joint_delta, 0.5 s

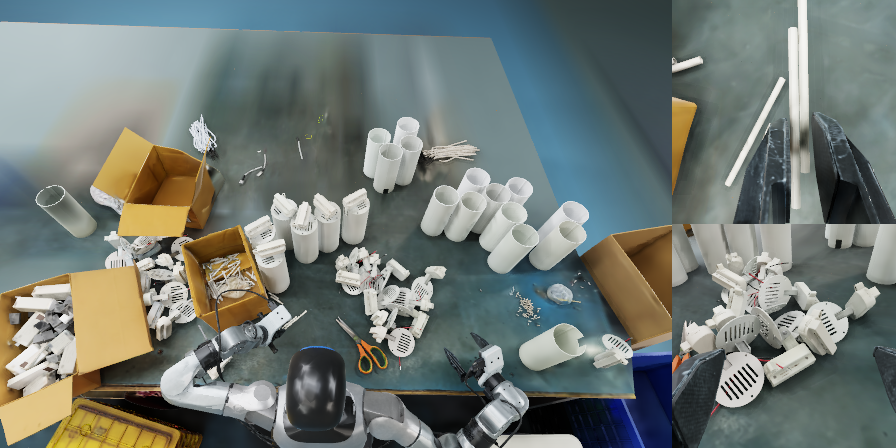R joints 29 -53 -76 -2 43 40 84, 167 -357 181, 84 46 -29, 46 -88 -6, 82. L joints -79 101 -64 -45 -102 51 4, 224 128 62, 39 -40 -83, -75 -66 -3, 10. Camera -82 -12 1123, 54 -1 -84, 2 -100 3

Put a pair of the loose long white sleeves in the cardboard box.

L308641692595637764102490
